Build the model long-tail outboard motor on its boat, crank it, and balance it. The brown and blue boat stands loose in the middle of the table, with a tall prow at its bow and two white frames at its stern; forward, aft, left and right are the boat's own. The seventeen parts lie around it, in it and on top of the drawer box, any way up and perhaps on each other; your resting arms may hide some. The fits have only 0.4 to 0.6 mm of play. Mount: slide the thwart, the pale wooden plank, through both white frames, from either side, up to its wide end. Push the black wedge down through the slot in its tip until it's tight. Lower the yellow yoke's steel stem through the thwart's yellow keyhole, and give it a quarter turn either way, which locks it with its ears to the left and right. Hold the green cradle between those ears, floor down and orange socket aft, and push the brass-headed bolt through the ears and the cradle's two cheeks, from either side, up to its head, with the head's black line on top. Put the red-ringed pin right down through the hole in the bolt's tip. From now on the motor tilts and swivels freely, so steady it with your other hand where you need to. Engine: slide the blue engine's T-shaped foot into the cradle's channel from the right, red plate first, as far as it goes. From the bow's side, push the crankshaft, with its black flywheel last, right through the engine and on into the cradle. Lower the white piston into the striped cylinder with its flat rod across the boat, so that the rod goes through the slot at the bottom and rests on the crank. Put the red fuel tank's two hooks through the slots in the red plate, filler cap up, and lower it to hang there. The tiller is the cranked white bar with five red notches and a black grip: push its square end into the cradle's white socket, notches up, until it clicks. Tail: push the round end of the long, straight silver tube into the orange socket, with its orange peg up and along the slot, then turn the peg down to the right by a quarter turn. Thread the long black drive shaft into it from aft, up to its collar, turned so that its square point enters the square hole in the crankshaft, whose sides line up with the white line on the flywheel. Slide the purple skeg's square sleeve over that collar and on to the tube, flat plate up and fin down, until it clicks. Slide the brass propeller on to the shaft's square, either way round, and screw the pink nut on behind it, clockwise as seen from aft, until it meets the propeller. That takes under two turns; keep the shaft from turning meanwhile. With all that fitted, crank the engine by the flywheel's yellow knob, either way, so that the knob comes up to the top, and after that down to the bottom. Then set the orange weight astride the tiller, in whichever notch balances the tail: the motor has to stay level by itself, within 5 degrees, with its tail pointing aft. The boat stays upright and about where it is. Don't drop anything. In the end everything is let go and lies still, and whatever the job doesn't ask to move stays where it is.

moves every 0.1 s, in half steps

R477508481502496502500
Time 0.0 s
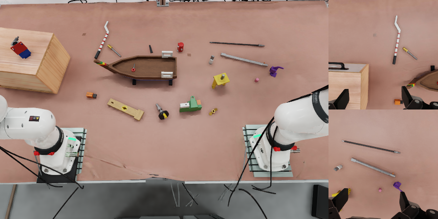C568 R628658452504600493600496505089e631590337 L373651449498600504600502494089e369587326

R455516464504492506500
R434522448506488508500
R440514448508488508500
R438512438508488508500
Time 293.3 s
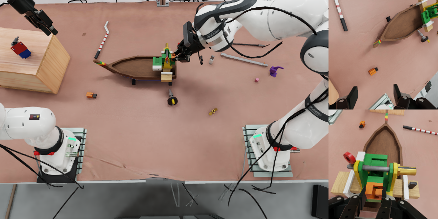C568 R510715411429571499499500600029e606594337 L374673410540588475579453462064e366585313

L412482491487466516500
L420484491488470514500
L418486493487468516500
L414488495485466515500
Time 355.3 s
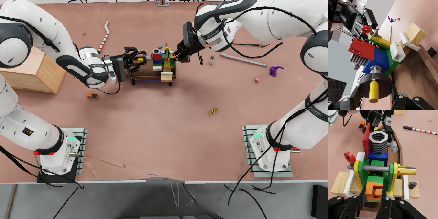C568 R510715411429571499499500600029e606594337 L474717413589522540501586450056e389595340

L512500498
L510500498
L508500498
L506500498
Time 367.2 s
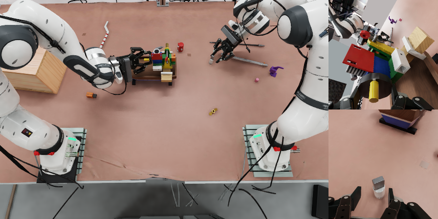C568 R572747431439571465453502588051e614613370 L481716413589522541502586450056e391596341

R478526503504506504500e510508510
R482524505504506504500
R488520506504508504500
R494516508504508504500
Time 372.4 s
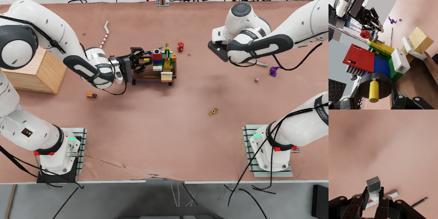C568 R580722417512598514434497575022e624587326 L482716413589522541502586449056e391596341

R484544511535492461490
R481546519535494461490
R481548523535494459490
R477552533538496457490
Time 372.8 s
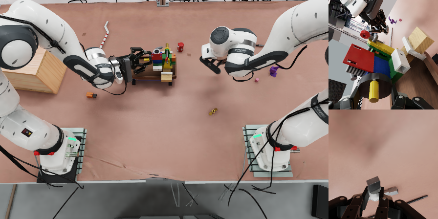C568 R578730415532589533429499571022e615590332 L482716413589522541502586449056e391596341

R470556543540498457490
R466564547537498463490
R468568549533500469490
R472558547527500477490e420564567
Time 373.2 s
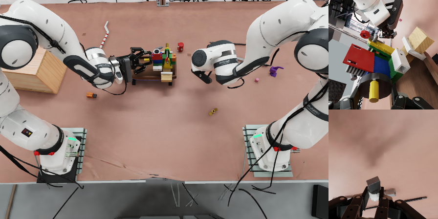C568 R575741416546577544429502570022e603597341 L482716413589522541502586449056e391596341

R480548545521500485490e442552554
R487534542516498493490
R493522538514498496490
R499512534512498498490
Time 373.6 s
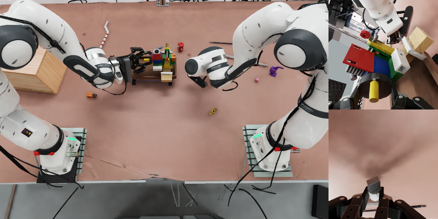C568 R573749418549573547429503570022e595603347 L482716413589522541502586449056e391596341

R499506530512498498490
R497504530512498498490
R497506530510498498490
R495506528510498500490
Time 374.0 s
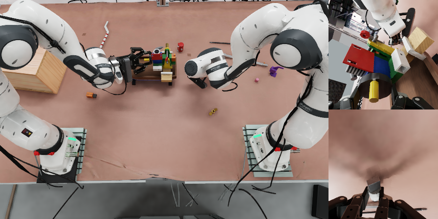C568 R574752418550573547429503570022e594605348 L482716413589522541502586449056e391596341

R495506528510498500490
R495506528510498500490
R495502528510498500490
R495498528510498500490
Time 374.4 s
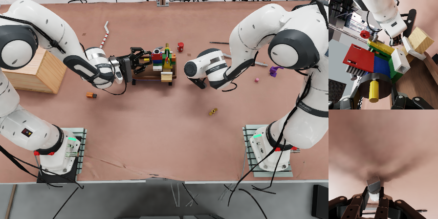C568 R574753419550573547429503570022e593606349 L482716413589522541502586449056e391596341

R497498526510498500490
R497498526510498500490
R497498526510498500490
R497498526510498500490
R497498522508500500490
R499498516
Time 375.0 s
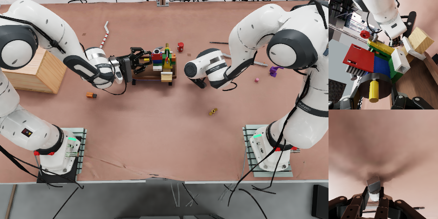C568 R573753421549571550429500570022e593606350 L482716413589522541502586449056e391596341

R500498508
hold
hold
hold
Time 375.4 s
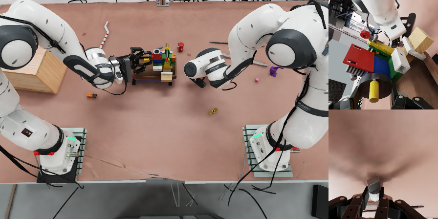C568 R573753422550570551429500570022e593607350 L482716413589522541502586449056e391596341

hold
hold
R500498498500500500514
R500498498500500500514
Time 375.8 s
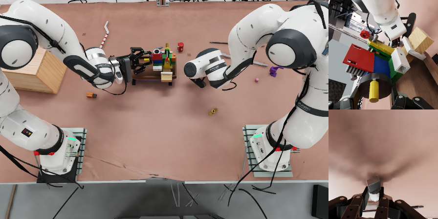C568 R573753422550570551429500570025e593607350 L482716413589522541502586449056e391596341

R502498498500500500514
R502498498500500500508
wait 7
R498492496
R494488492
R488480486
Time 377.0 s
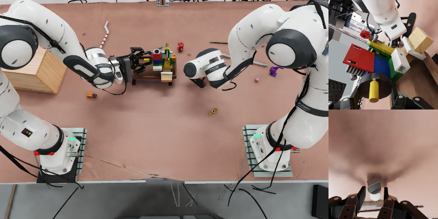C568 R573753422550570551429500570036e593607350 L481716413589522541502586449056e391596341

R485474481
R481464477
R479456471
R473440461
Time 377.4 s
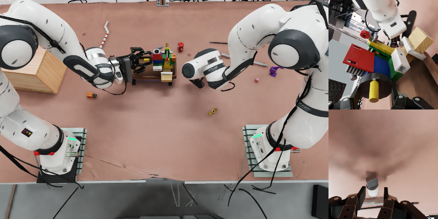C568 R569750421549570552428498570036e593605348 L481716413589522541502586449056e391596341

R472428451
R491422468496512502516
R514422487496522504516
R534426505496530506516
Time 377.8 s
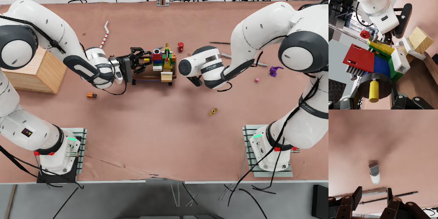C568 R568740418552570550433496574050e596601344 L481716413589522541502586449056e391596341

R543432516496536508500
R549432524496540510500
R547432530496544512500
R545432532498548514500
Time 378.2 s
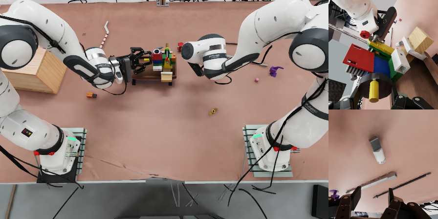C568 R575732421557571541448493585052e601598342 L481716413589522541502586449056e391596341

R543432532498550514500
R543436528498552514500
R541440525498552514500
R537448521497554516500
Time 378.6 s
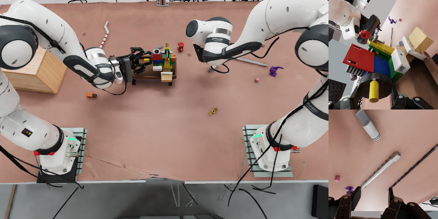C568 R584722427563573526473489596052e605596342 L481716413589522541502586449056e391596341

R533456519499554516500
R529462517499556516500
R525468515500556514500
R522474513500556514500
